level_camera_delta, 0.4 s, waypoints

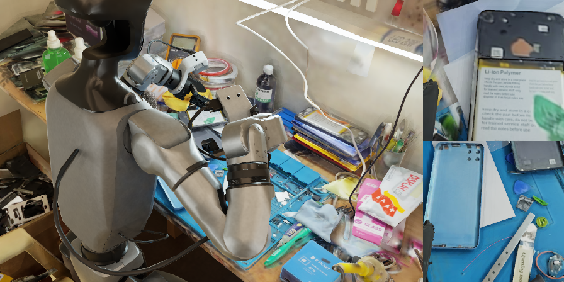R 29 573 716, -32 64 70, 90 -2 44, 80. L -8 679 1019, 74 63 23, 30 -1 -95, 80. Camera 752, 0 63 78, 100 0 0

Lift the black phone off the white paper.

R471499525498478503500 L520514500498503509500
